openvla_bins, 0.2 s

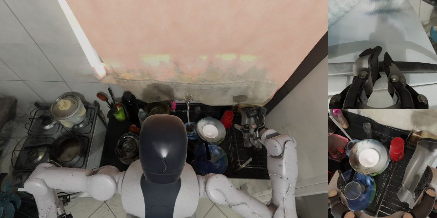R 453 71 997, -25 -36 90, 94 -29 15, 121. L -680 625 1196, -25 26 93, -90 29 -33, 3. Camera 1280, -1 -52 -85

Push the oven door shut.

128 128 128 128 128 128 255 128 122 132 128 128 128 5
